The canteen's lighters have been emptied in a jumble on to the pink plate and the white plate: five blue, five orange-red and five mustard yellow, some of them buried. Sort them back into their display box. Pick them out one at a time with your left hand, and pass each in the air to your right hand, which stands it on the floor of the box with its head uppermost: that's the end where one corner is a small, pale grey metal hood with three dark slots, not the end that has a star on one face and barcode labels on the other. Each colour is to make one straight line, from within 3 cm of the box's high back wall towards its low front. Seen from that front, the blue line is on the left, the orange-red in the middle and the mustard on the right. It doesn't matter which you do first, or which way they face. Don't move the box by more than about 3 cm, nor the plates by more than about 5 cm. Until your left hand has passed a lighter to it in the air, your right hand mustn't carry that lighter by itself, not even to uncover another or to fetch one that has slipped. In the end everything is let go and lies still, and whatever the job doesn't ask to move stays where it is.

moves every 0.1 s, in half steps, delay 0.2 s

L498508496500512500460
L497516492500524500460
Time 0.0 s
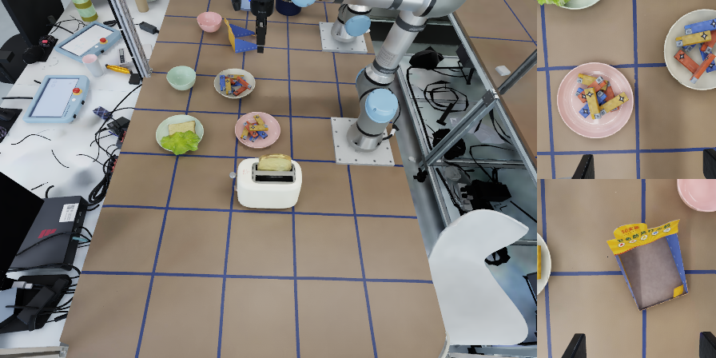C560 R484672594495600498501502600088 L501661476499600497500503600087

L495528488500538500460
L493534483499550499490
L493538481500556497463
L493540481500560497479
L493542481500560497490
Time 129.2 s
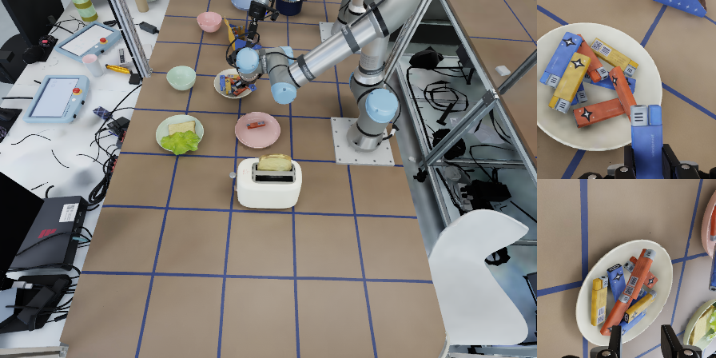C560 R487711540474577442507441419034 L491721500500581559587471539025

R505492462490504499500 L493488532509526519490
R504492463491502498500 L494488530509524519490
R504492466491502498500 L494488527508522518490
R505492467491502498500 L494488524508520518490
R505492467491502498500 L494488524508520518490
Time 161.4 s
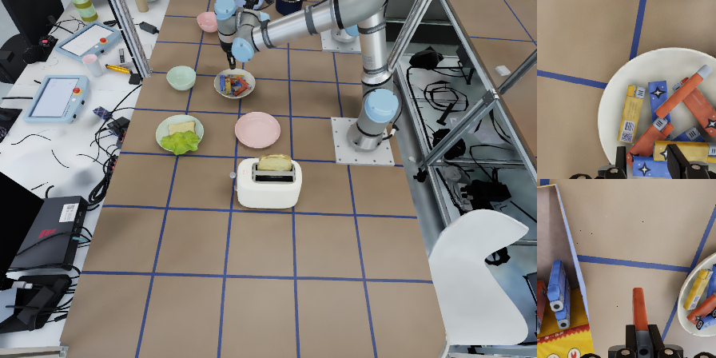C560 R480712577474592471524477406012 L469720524500597525516525405037

R491498551518492500490 L479506505482544508500
R491498551517494499490 L479504505482544508500
R494500540513496501490 L483504504486534506500
R493500537511496499490 L483504504488532505500
R495500536511496499490 L485504505489530503500
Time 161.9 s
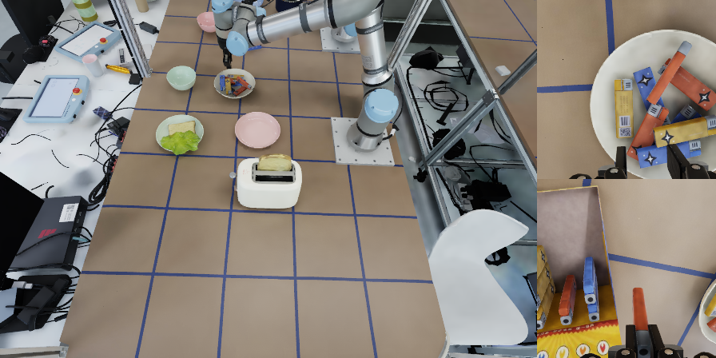C560 R478712585475594478528486405012 L465720524500599516491516402037

R495498533511496499490 L486504504489528503500
R495498533511496499490 L486504504489528503500
R494498530510496501490 L486504504490526502500
R494498530508496500490 L487504502490524502500
R496500526508496500490 L487502502492522503500
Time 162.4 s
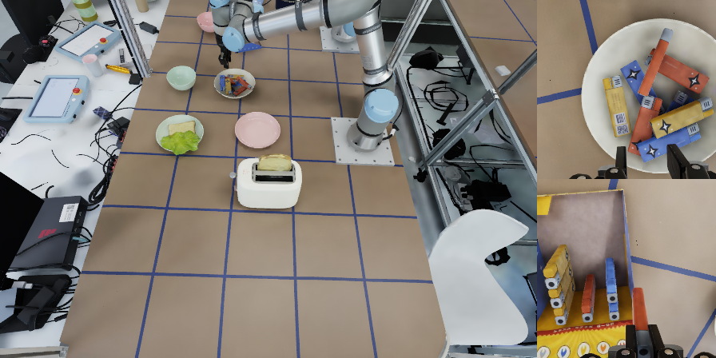C560 R478712590475595483530491405012 L464721525501599510477510403037

R496500526508496500490 L490502502493520502500
R496500523506496500490 L490502502493520502500
R497500521506498500490 L490502502493518502500
R498500520506498500490 L490502502494516500500
R498500517 L493502502494514500500
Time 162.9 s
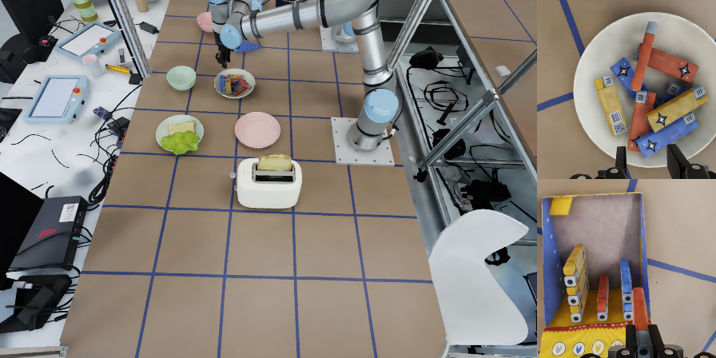C560 R477711593475596486532494406012 L462721525500600507468507406037

R498500517506498500490 L493502502494514500500
R498500514 L493502502496512502500
R498500514 L494502500496510502500
R498500511 L494502500497510500500
R498500511503498500490 L494502500497508500500
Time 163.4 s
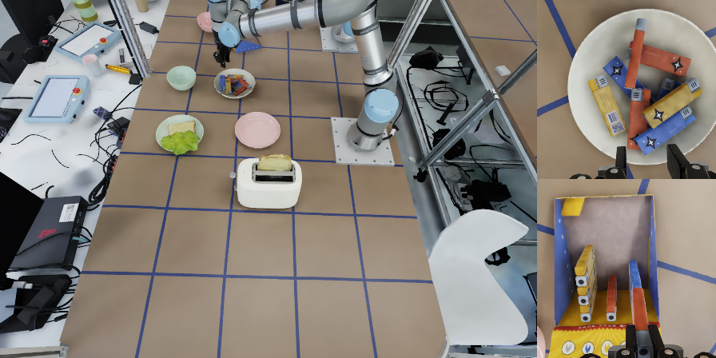C560 R477711595475596488533497406012 L461721525500600504461504408037

R498500511 L496502502497508500500
R499500510 L496502502497508500500
R499500510504500498490 L496502502497508500500
R499500510 L496502502497508500500
R499500510 L496502502497508500500
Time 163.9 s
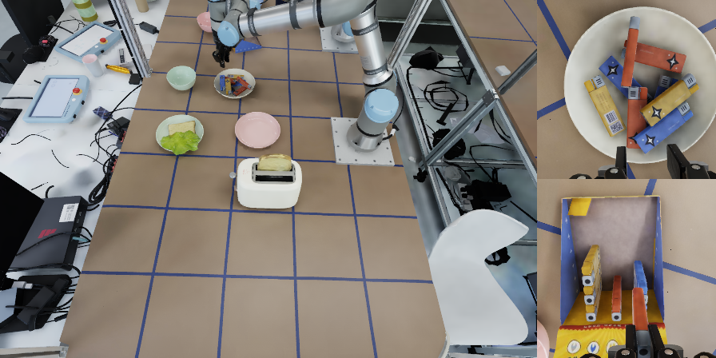C560 R476711596475596489534498406012 L461721526500600503457503410037

R499502510504498498490 L496502502497508500500
R499502510 L496502502497508500500
R499502510 L494502500497508500500
R499502510 L497502500497506500500
R499502507
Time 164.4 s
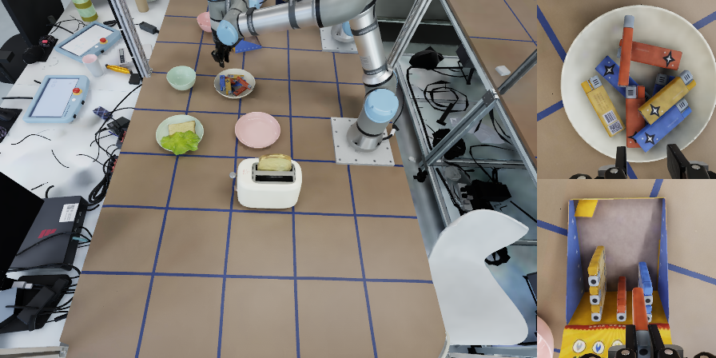C560 R476711598475596490535500406012 L460721526500600501453501412037

R500504506
R499504504
R500504503
R500504503
hold
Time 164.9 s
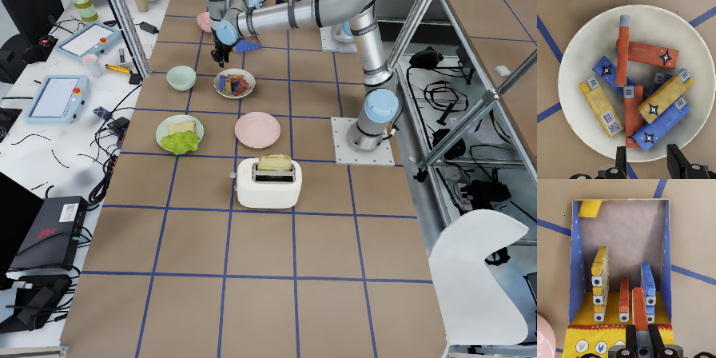C560 R476711598476597491535500406012 L460721526500600500451500413037

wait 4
L500500494500484500500
L502502489500470500500
L505504483500456500500
L507504480500446500500
L507502477500440500500
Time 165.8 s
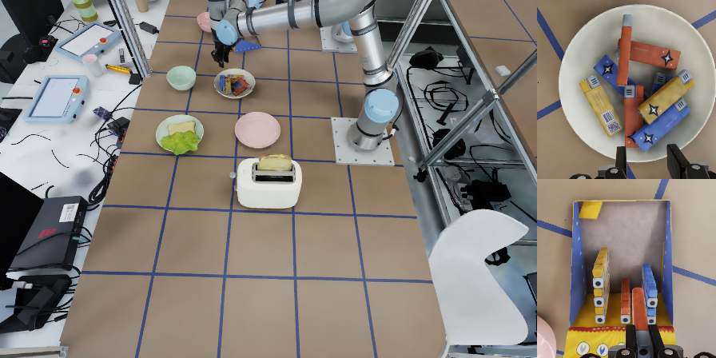C560 R476711599476597491535500406012 L460722525500600500461500408037

L507502477500438500500
L507502477500436500500
L507502477500436500500
L509502475500436500500
L509502475500436500500
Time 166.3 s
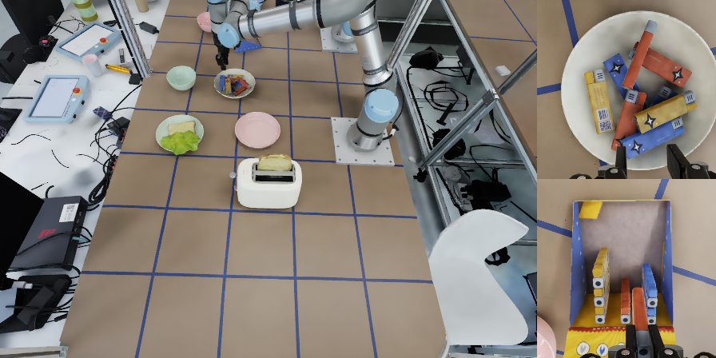C560 R476711599476597491535500406012 L461723522501600500492500400037

L509502475500436500500
L509502478500438500500
L508500483500452500500
L506500484500454500500
L506500484500458500500
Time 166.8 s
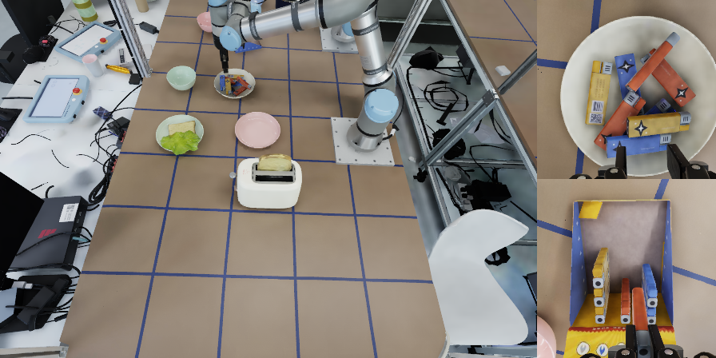C560 R476711599476597491535500406012 L462723519501600500521500402037

L505500486500460500500
L505500486500460500500
L505500486500462500500
L505500486500464503500
L504500487500468503500
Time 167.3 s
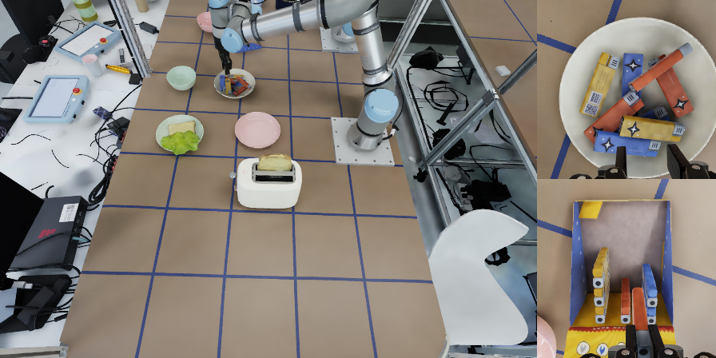C560 R476711599476597491535500406012 L463724517501600500541500409037

L504500487500470503500
L505500488500474500500
L504500490500476500500
L504500490500476500500
L504500490500478500500
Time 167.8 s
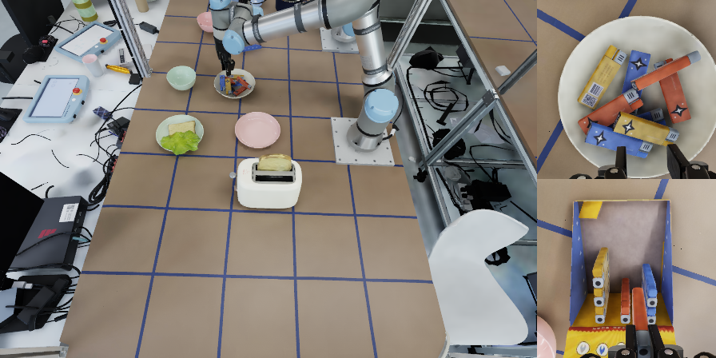C560 R476711599476597491535500406012 L464724515500600500556500417037

L502498491500480500500
L502498491500480500500
L502498491500480500500
L502498491500478500500
L504500490500478500500
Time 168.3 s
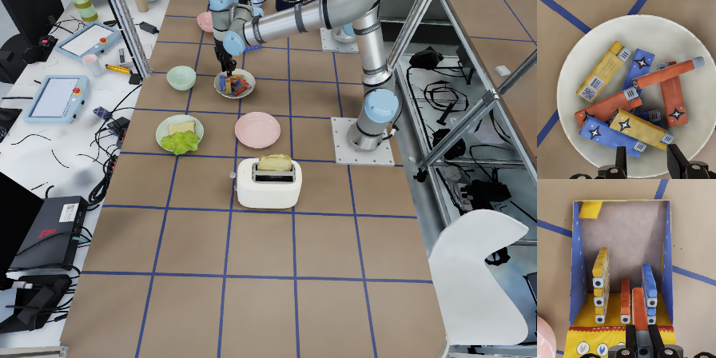C560 R476711599476597491535500406012 L464724514500600500564500423037

L504500490500478500500
L504500490500478500500
L503498494500484500500
L501498496501490501500
hold
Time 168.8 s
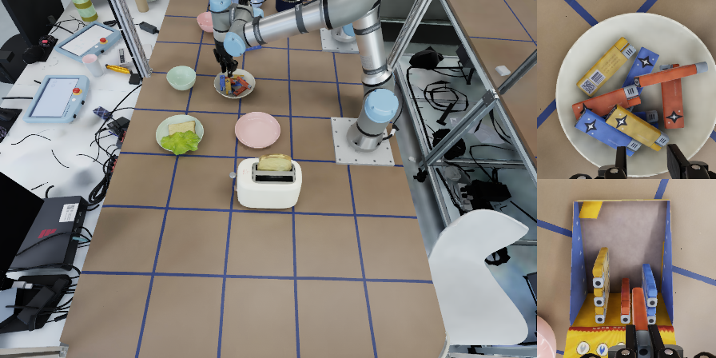C560 R476711599476597491535500406012 L464724513501600500572499431037

hold
hold
hold
hold
hold
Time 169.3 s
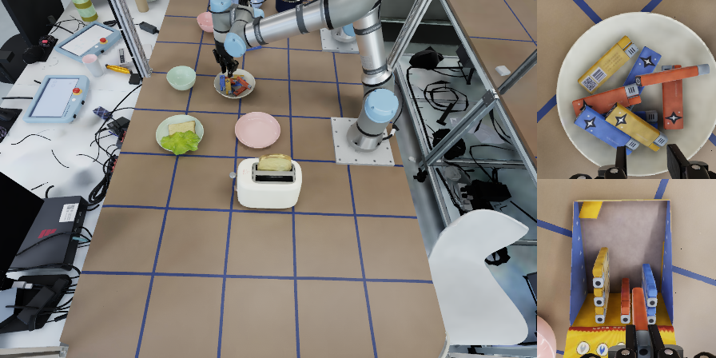C560 R476711599476597491535500406012 L464724512500600501574500432037

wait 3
R499508501 L509504502499516501485
R499518504 L514508505500532503485
R496528507 L520512507500546506485
R496538510 L525514509502558507490
R495542512 L526516510503562508495
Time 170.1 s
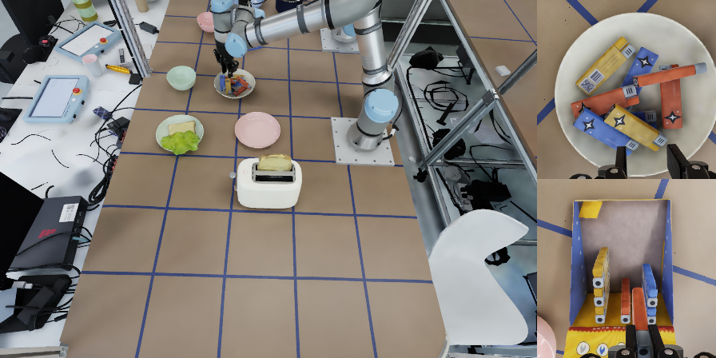C560 R476712599476597491535500406012 L465725513499600501568501427027

R494546513 L526516510503566508500
R495548512 L527516511502568510500
R496548510 L527516511502568510500
R498548509 L529516510499568510500
R499548507 L529516510499568510500
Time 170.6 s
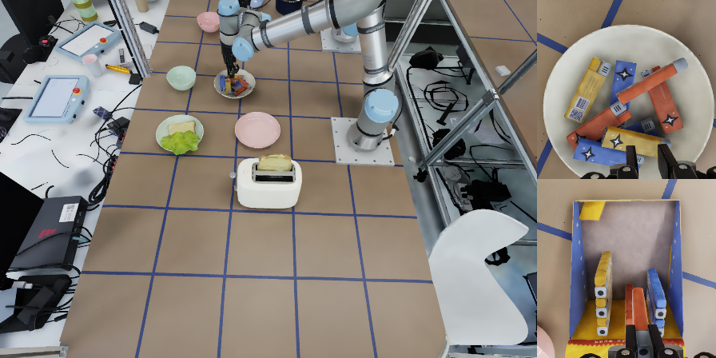C560 R475719600476597491535500406012 L469727514495600503540505409022

R499550504 L529516510499568510500
R500550503 L529516513499568510500
R497550500 L529516513498568511500
R496550499 L529516513498568511500
R493546499 L527518511498568511500
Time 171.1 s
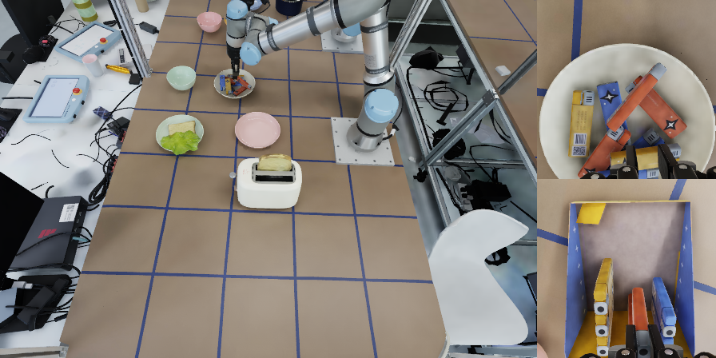C560 R475726601476597491535500406012 L474730515491599505502505400022

R493542499 L527518511498566511500
R494534497 L527518511496566513500
R496530499 L527518511496566513500
R499524499 L526520510494568513500
R499522499 L526522510494568513500
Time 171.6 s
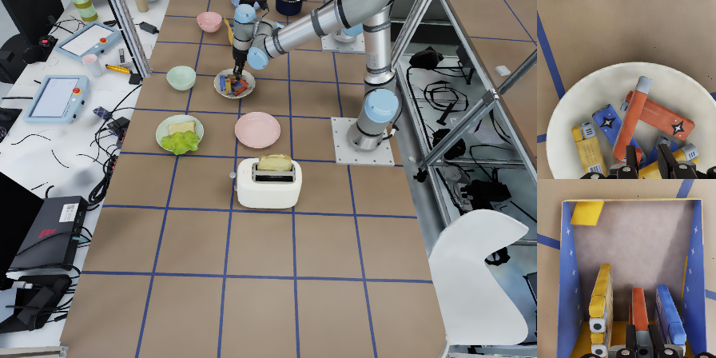C560 R474732601476597491535500406012 L478732517487599508468503405022

R500516500 L523526510495554512500
R500512500 L520532510496542507500
R500508500500500500514 L513532509497526506500
R500504500500500500506 L509534508499516501500
R500504500500500500506 L503532506499508501500
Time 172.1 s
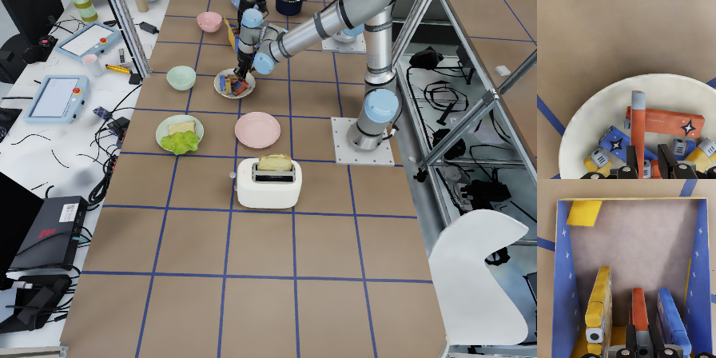C560 R474734601476597491535500406012 L481735518484598509445499417022

R500502500500500500506 L502528504
R500494500 L500524503
R500488500 L500522503
R500476500 L500518503
R500464500 L500514503
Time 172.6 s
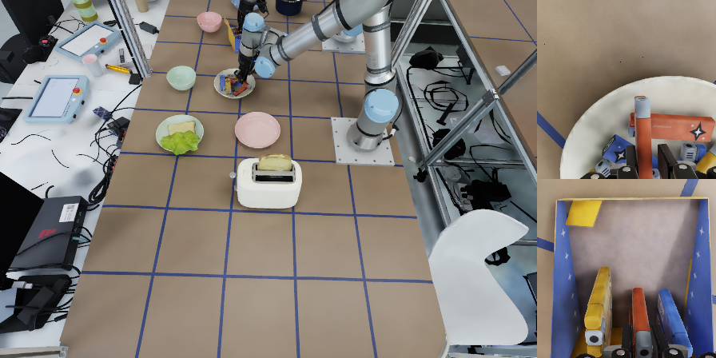C560 R474734601476597491535500406018 L481739519483598509442498418022

R497456500 L501510501500500500478
R499450501 L501508501501500499478
R500448497501500501516 L500506500501500499478
R501448493501500501516 L500506500
R502452483497494500516 L501498499499500499488
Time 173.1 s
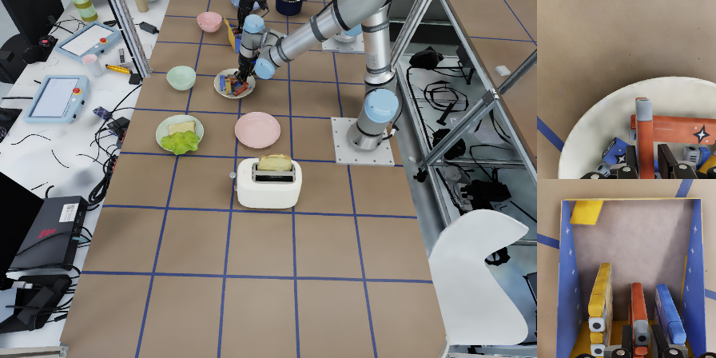C560 R474729601476597491535500406018 L481740519483598509442498419012

R503456476494488500516 L501490499499500499488
R505462467492482500500 L503480497499500499488
R505466462489476501500 L503472497
R506470457486474501500 L501462499
R508474456486472501500 L500454500
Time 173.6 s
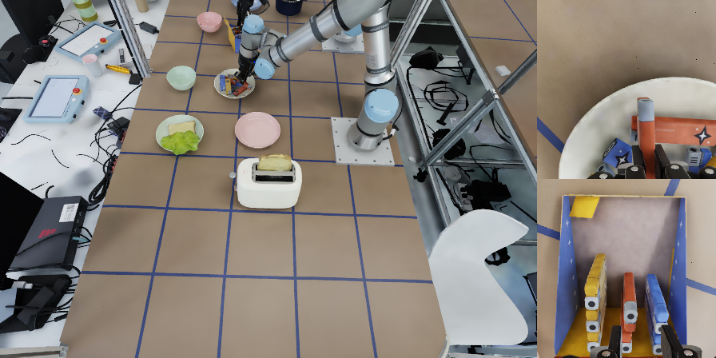C560 R475723597477596486541497409034 L482740519485598509442498419012

R506476454485472502500 L499456501506490500490
R506476454485472502500 L499460501510480498490
R506478454485474502500 L499464504515468495490
R506478454483474504500 L496468504519458493490
R506478454485474505500 L496470504524452492490
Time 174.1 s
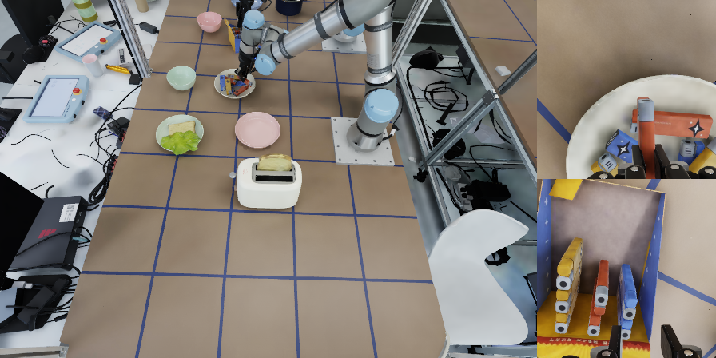C560 R476720590479595476554490416034 L482734519485598511448502415012

R506478454485474505500 L496472504525450490490
R505480453485472505500 L496472504526448489490
R505480453485472505500 L499474504526448486490
R505480453483472507500 L499474504525448485490
R505480453483474507500 L499476504525448485490
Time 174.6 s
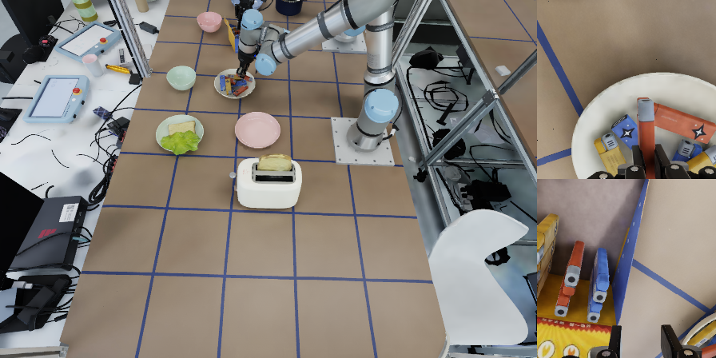C560 R477718583481592465565485426034 L481731520486597520472516405012

R503480452483474507500 L497476506523448483490
R502480453483474507500 L497476506525448482490
R502482453483474507500 L497476506525448482490
R502482453485474508500 L497474506524448479490
R503482452483474509500 L497474506524448479490
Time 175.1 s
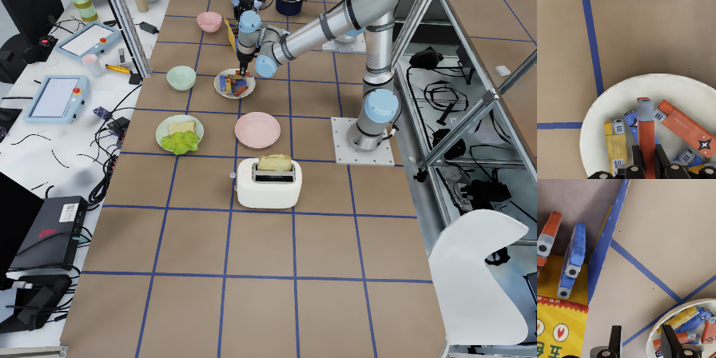C560 R478715575484588455575482437034 L481728521488595529500529404012

R503482452483474509500 L497476506524448479490
R502482450483476509500 L497474506523450478490
R502482450483476509500 L497476506523450478490
R502482450482476511500 L497476506523450475490
R502482450482476511500 L497476506523450475490
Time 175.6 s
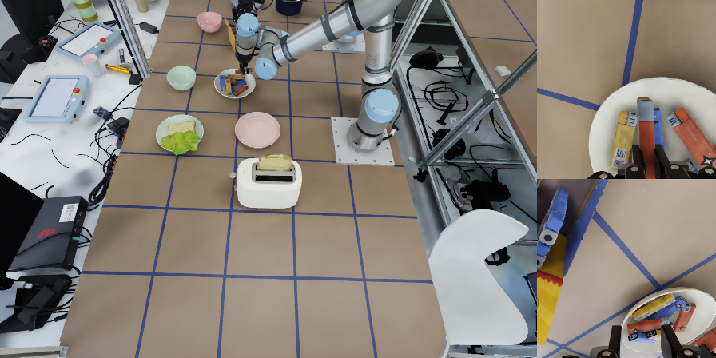C560 R478713569486583447583481447034 L481725521490592537525538411012

R502482450482476511500 L497476506523452472490
R502480453482476511500 L497474506523452472490
R502480453482476511500 L496474507521452471490
R502480453482476511500 L496472507521452471490
R502482450481476512500 L495474509521452471490
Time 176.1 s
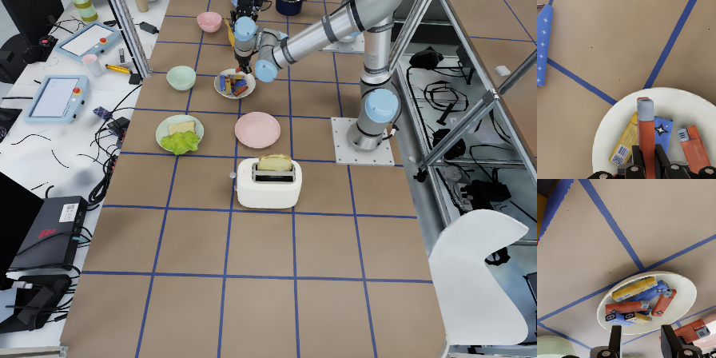C560 R479711562489577438590481460034 L481722522493589545552542426012

R502482450481476512500 L495474509522454469490
R502482450482478514500 L493474507521454468490
R503482452482478514500 L495474506521454468490
R503480452481478515500 L495474506520454466490
R502482453481480515500 L495474506520456466490
